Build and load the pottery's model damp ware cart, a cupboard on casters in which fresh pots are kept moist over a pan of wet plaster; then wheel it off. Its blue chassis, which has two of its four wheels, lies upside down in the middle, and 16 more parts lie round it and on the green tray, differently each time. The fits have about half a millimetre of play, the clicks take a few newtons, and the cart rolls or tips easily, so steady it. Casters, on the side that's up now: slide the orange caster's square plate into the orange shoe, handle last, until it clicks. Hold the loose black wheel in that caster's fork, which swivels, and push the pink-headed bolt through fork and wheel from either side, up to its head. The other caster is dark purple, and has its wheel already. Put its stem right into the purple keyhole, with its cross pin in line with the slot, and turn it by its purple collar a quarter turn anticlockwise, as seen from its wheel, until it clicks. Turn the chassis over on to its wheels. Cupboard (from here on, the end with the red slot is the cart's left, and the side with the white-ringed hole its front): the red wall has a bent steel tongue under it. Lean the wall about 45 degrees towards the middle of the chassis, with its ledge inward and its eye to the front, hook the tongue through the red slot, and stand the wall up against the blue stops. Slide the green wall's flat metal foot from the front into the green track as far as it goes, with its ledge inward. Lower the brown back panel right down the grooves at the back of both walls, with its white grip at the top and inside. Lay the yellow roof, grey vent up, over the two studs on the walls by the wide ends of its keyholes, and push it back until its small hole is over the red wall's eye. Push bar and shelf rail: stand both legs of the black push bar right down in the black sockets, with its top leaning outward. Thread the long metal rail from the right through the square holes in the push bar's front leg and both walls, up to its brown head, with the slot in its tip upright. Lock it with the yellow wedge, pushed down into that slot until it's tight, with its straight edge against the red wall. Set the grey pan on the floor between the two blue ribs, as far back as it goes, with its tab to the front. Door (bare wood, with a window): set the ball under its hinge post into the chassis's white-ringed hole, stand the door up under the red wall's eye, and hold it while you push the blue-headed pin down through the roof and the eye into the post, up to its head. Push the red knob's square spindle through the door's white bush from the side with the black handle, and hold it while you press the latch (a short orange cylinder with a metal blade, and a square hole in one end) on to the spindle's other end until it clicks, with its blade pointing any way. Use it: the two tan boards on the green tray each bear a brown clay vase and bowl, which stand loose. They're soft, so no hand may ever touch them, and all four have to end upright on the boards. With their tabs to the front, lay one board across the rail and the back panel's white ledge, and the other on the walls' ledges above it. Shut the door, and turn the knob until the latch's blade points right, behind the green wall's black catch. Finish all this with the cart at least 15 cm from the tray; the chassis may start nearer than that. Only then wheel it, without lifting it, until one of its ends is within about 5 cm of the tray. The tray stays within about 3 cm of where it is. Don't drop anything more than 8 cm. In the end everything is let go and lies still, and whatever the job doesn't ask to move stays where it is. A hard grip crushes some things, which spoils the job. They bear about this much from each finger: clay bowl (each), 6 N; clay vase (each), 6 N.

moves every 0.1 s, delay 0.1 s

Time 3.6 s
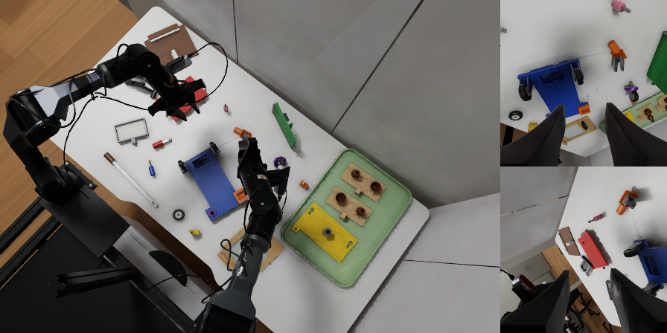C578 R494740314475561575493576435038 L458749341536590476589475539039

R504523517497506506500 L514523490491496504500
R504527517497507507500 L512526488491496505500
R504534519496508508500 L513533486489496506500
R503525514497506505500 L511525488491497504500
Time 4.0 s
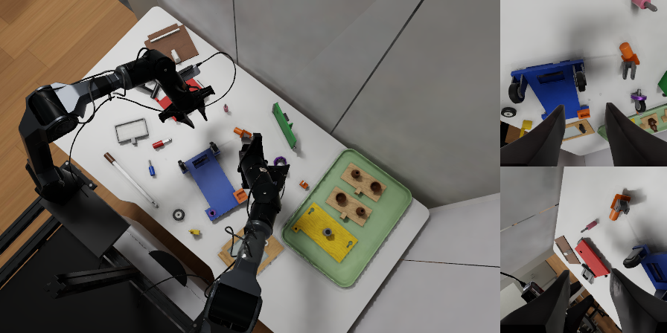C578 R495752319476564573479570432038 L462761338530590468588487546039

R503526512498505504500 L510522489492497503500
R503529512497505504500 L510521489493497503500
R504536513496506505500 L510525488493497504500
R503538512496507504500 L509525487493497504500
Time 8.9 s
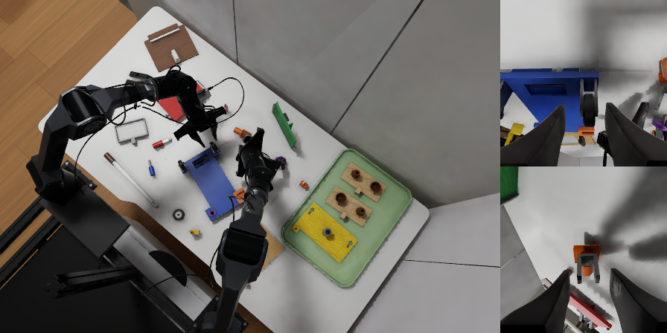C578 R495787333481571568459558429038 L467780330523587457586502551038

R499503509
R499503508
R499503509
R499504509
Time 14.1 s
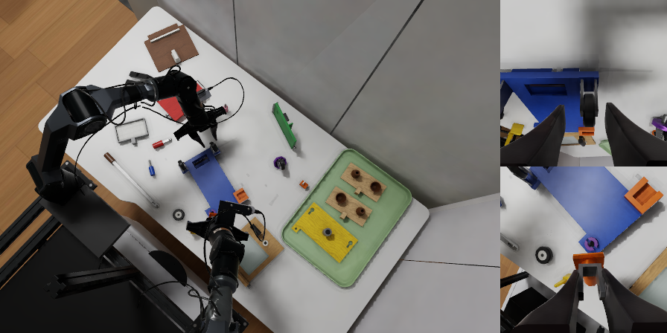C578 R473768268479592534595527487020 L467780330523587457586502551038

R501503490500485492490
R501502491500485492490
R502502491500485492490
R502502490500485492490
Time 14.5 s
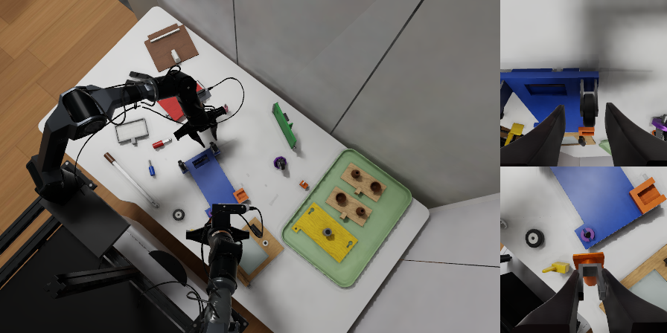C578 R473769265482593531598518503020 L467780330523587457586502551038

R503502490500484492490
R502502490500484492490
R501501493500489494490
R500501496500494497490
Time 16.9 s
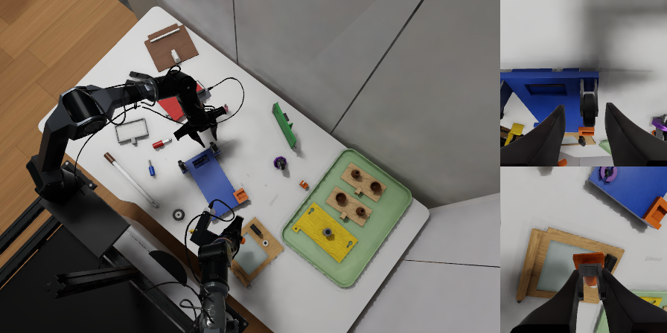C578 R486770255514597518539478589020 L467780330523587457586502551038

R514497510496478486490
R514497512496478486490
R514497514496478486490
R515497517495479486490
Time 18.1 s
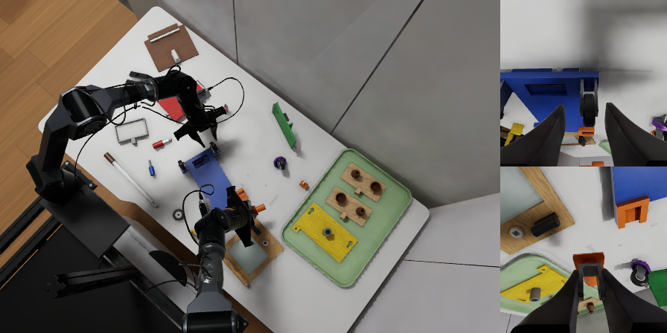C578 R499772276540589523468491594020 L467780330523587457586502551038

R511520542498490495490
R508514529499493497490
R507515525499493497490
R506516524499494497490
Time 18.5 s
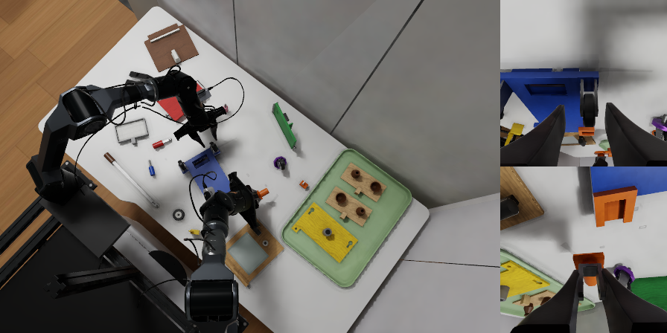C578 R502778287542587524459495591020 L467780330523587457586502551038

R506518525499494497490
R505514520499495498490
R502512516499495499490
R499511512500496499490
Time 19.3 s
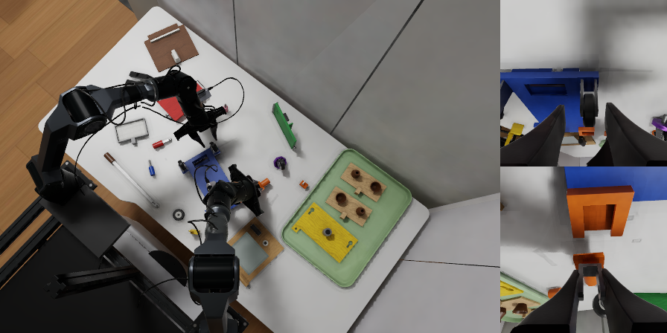C578 R504786295543587525450500587020 L467780330523587457586502551038

R493502502
R492501500
R493501499
R496501498
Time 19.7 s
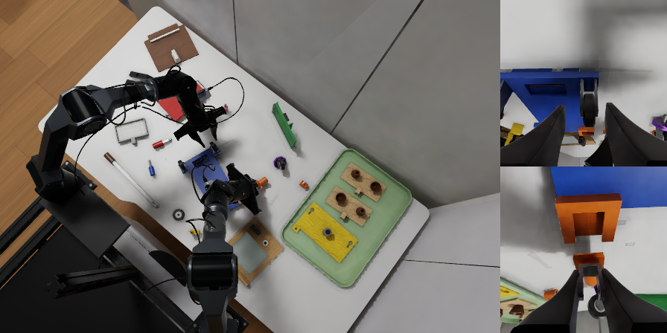C578 R502787296543586526450499586020 L467780330523587457586502551038

R498501498
hold
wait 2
L504507496500499499500
L507512493
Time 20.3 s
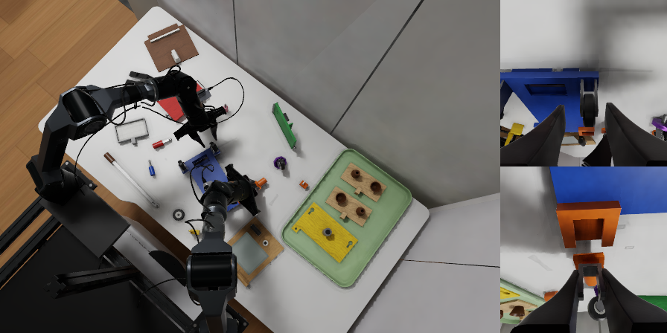C578 R501787295543586526450499586020 L467780330523587457586502551038

L507513493500499498500
L506513493
L505511495
L505510495
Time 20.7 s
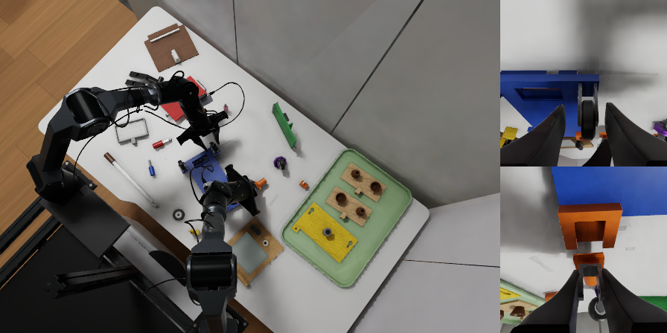C578 R501787295543586526450499586020 L469784328525587457585502553038

L504509496
L503507497
L503507497
L503507497
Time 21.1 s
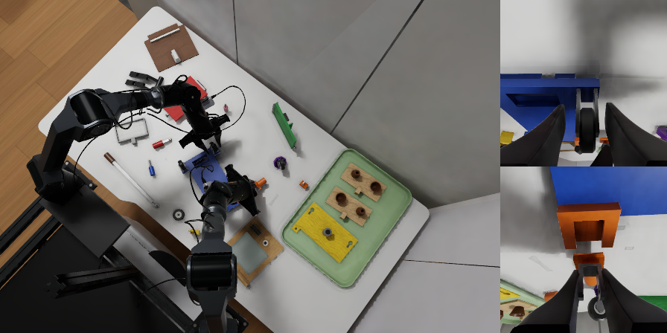C578 R501787295543586526449499586020 L470787326525587457585502553038

L503508496
L502506497
L501503499501500500462
L500501500501500500462
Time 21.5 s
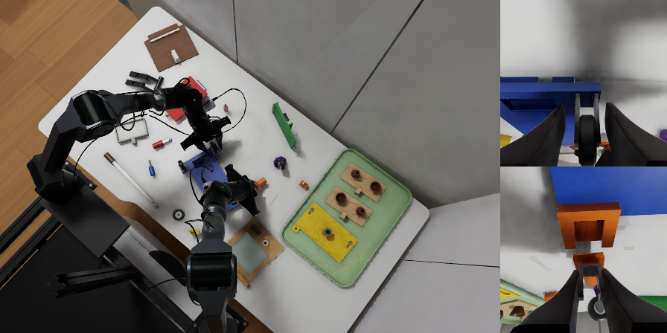C578 R501787295543586526449499586020 L471789325525587457585502553031

L500500500500500499476
L500500500500501499482
L500500500500501500482
L500500500500500500481
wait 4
R497500499
R495501497499502500490
R494501496
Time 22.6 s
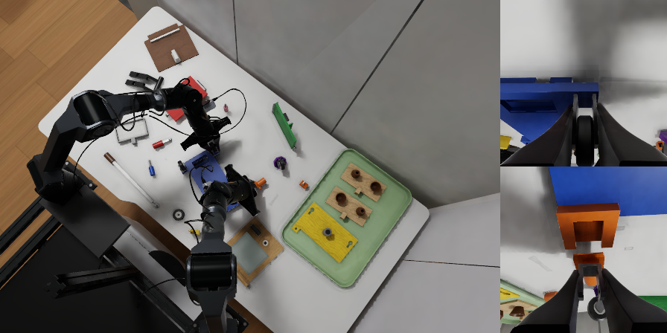C578 R501787295543586526449499586020 L471789325525587457585501553019

R494501494499504499490
R495501493499505499490
R497501493499505499490
R500502494498504500490
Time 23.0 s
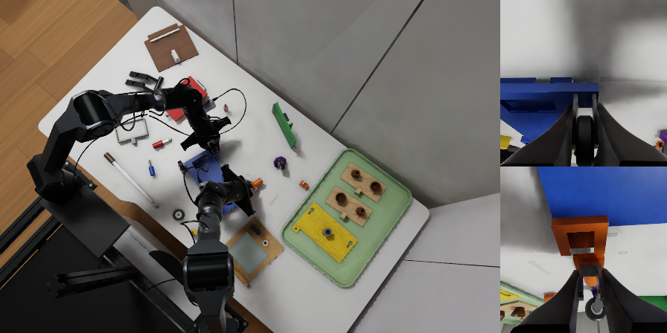C578 R498787295544586526450499587020 L471789325525587457585501553019

R502502495498503500490
R502502495498503500490
R503501496
R503501496
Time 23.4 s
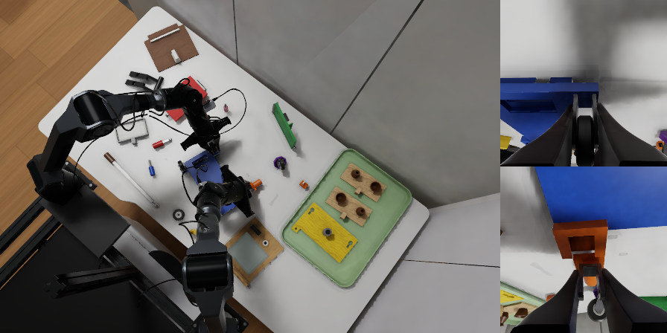C578 R498787294544586525452499588020 L471789325525587457585501553019

R502501497
R502501497
R502501497
R503501497
R502501497
R502501497
R502501497
R502501497
R502501497
R502501498
hold
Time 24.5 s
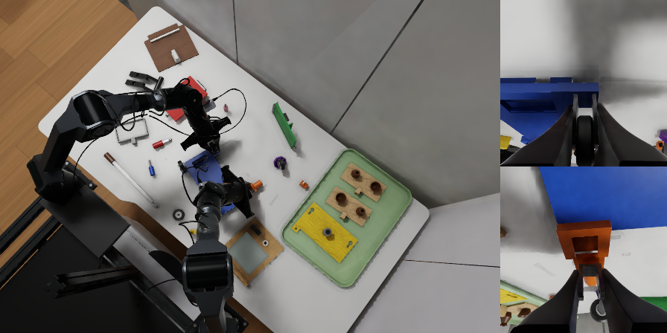C578 R498787294544586524453499588020 L471789325525587457585501553019

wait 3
R498501499
R496501497
R494501496
R492501495
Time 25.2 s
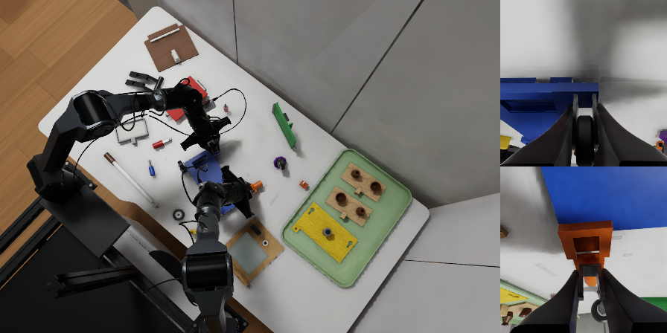C578 R498787293544586523454500589020 L471789325525587457585501553019

R491501493
R492501493
R490501494
R489502494
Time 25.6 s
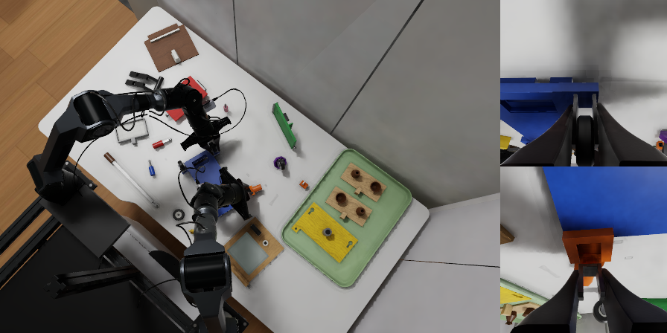C578 R496787292545586522455501589020 L471789325525587457585501552019

R488502494
R487502494
R486502493
R485502494
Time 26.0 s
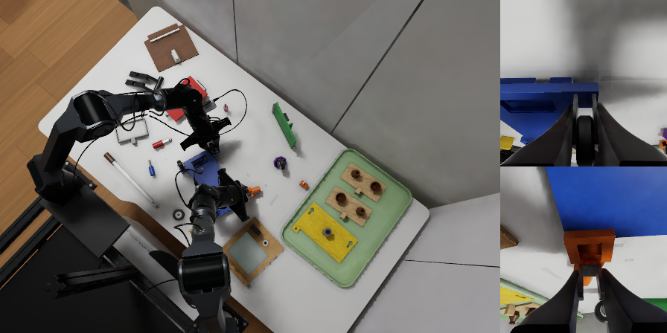C578 R495787291546586522455501589020 L470789325525587457586501550019

R486502495 L502499504500497500490
R487503495 L504497507501496499490
R487503496500497502490 L506496510501494498490
R487504496500497502490 L508495512501493497490
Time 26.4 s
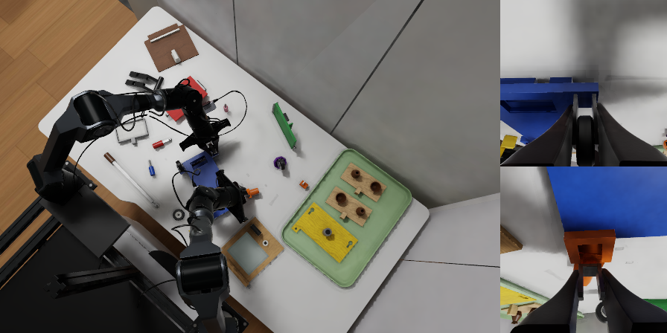C578 R494787290547586522456501590020 L470789324523587456587502549019

R486504496500497502490 L509494513502493497490
R485505495500497502490 L511492515502492497490
R484505495499497503490 L512491517502491496490
R484506495499497503490 L514490519502489495490
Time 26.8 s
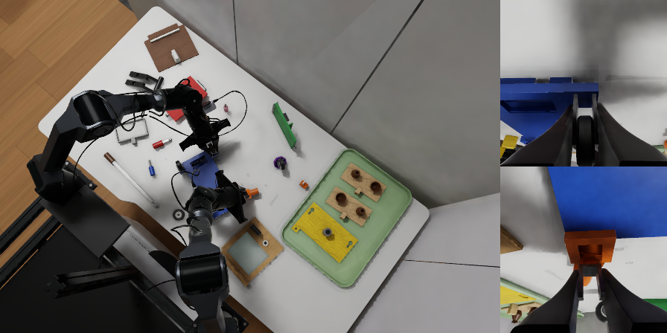C578 R494787290547585522455501589020 L470789324523587456587502549019

R484506494499497503490 L516488521502488495490
R483507494499497503490 L516488522502488495490
R484507494499497503490 L516488522502488495490
R485506494499497503490 L516488522502488495490
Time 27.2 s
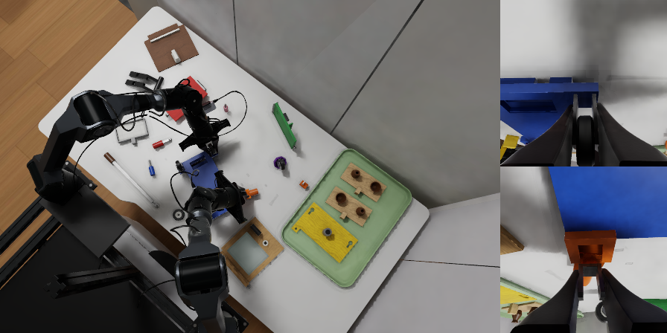C578 R494787290547585522455502589020 L470789324523587455587502549019

R486506495499497503490 L515489519502489495490
R488505496499497503490 L514490517502490496490
R489505496500498503490 L513492515502491496490
R490504496500498503490 L512493513502492497490
R491504497500498502490 L511494511502493497490
R491504497500498502490 L511494511502492497490
R492503497 L509495509501493498490
R493502498 L507497507501495498490
R494502498 L506498505501495499490
R495501499 L504499503501496499490
R496501499501499502490 L503500502501497500490
R495501499 L504500503501497500490
R495501499 L504500504501497499490
R494502499 L504500504501497499490
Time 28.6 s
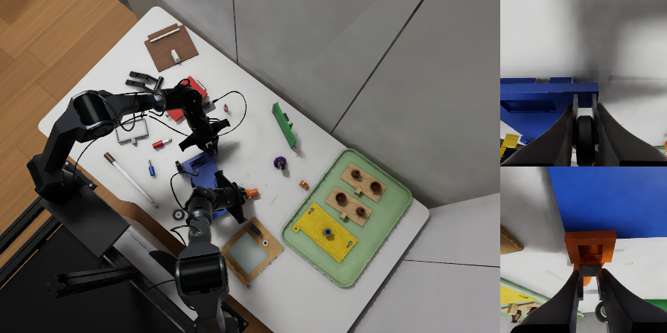C578 R494787289547585522455502589020 L469789324523586455587503550019

R494502499 L504500504501497499490
R494501499 L504500504501497499490
R494501499 L504500504501497499490
R494501499 L504500504501497499490
R494501499 L504500504501497499490
R494501499 L504500504
R495501499 L504500504
R496501499 L504500504
R496501500 L503500504
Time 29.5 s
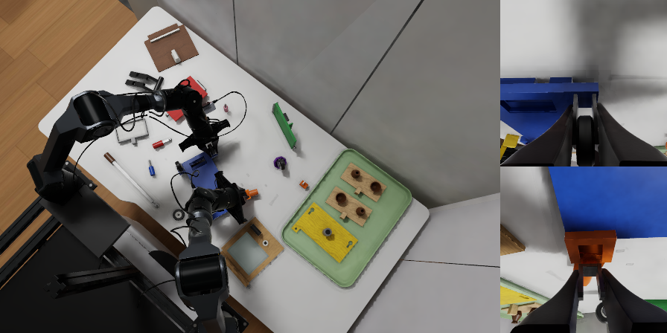C578 R493787289547586522455501589020 L469789323523586455587503549019

R496501500 L503500505501497499490
R496501500 L504500505501497499490
R496501500 L504500505
R496501501 L504500505
R494501500 L504500505501497499490
R493501499 L504500505
R492501498 L504500505
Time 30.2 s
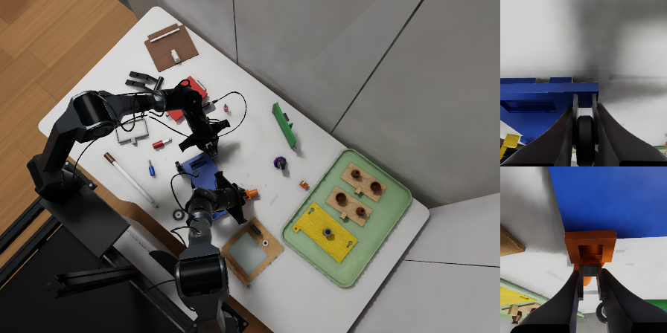C578 R493787289546586522455501589020 L469789323523586455587503549019

R491502497500500501490 L504500505501497499490
R490502497 L504500505501497500490
R490502497 L504500505501496500490
R489502497499500501490 L504500505500496500490
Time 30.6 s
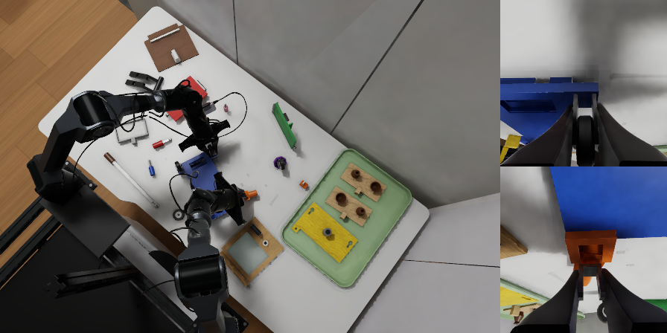C578 R493787288547586522456501590020 L469789323522586455588502548019

R488502497499500502490 L505500506501496499490
R488502497 L505500506501495499490
R488502497500500502490 L505500506501495499490
R487503497 L508498510501493499490
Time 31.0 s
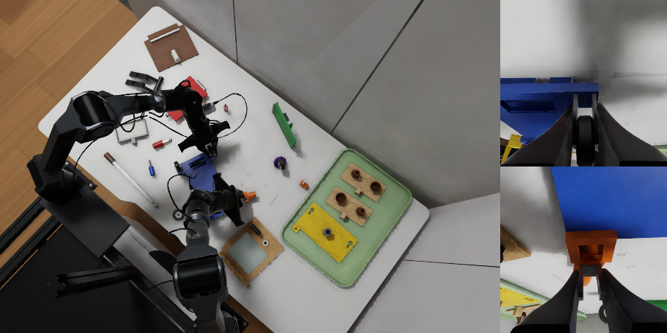C578 R492787287547586522457501590020 L469789322522586455588502547019

R486504497 L510495513501492498490
R486504497499499503490 L512493516501490497490
R485505498499499503490 L515492519502489496490
R485505498499498503490 L516491521502488495490
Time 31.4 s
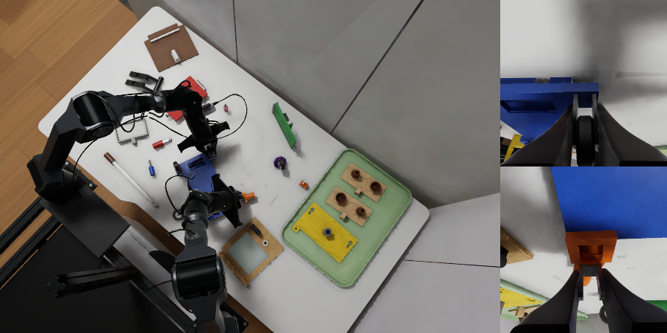C578 R491787287547586521457501590020 L468789322521586454589503546019

R484506497499498503490 L518488524502486494490
R483507497499498503490 L520486527502485494490
R482507497498498504490 L522484529503484493490
R482508496498498504490 L524482531503483492490
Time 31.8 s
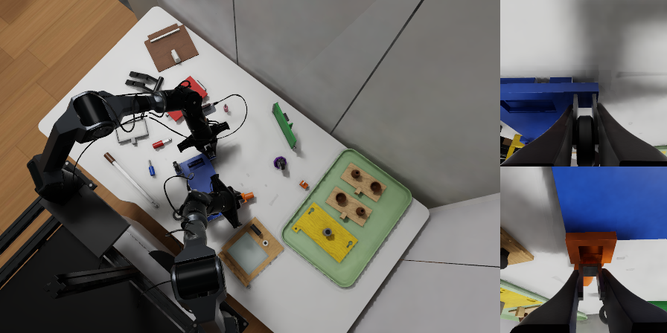C578 R490787286547586521457501590020 L468789322520586454589503546019

R484508496498498504490 L525481532503483491490
R487508497498497503490 L525482531503484491490
R488508497498497502490 L524482530503484492490
R490507497498498502490 L522484527503486492490
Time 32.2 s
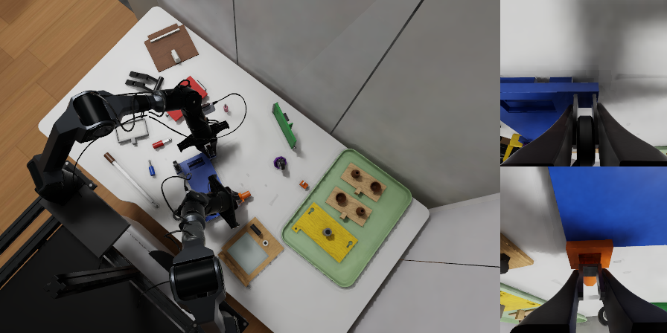C578 R488787286546586521457500590020 L468789322521586454588504547019

R492507498498498502490 L520486524503487493490
R493506499 L519488521503488494490
R495506499499499501490 L517489518502490495490
R496505500 L515491515502491495490
R496505500 L515492514502491496490
R498504500 L513493512502493496490
R499503501 L511495510502494497490
R500503501 L509496508501494498490
R501503502500500500490 L508497506501495498490
R501502502 L506499504501496499490
R502501502 L505500502501498499490
R502502502 L504500502
R502502502 L504500503
R502502502 L504500503
R502502502 L505500503
R502502502 L505500503
R502501502 L504500503
